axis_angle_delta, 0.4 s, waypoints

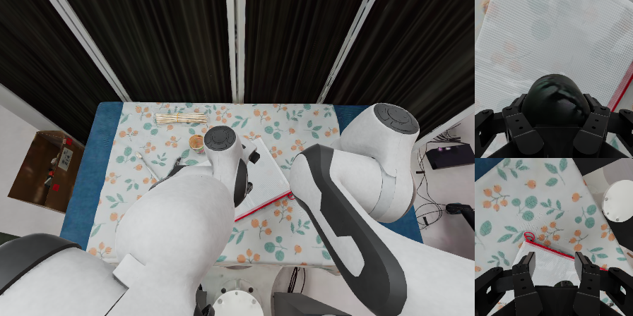R 372 -169 218, -9 15 -98, -80 58 16, 50. L 449 31 60, 2 -8 -100, -62 -78 5, 67. Camera 189 10 864, 40 2 -92, 3 -100 -1

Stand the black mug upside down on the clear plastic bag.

right position: -0.9 -1.7 0.2; rotation: -0.84 -0.52 0.17 9.0; gripper: 5.0
left position: 1.1 0.2 -2.6; rotation: 0.96 0.15 0.25 4.8; gripper: 2.7
